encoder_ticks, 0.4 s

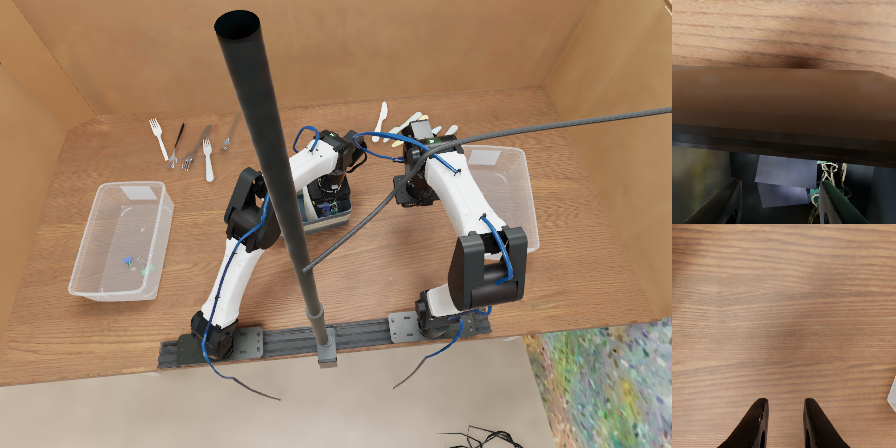R joints 5 79 66 -68 1 5, 268 -232 164, 16 0 -99, 0 -100 0, 19. L joints -42 135 115 -71 -11 -52, 360 -25 54, 10 17 -98, 18 -97 -15, 39. Camera -188 -23 965, 46 -2 -89, -9 -100 -2
2107,2947,2803,1277,2054,2101,19,1576,3583,3354,1242,1919,1457,39

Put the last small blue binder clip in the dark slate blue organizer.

2107,2947,2803,1277,2054,2101,19,1576,3561,3509,1081,1919,1457,39
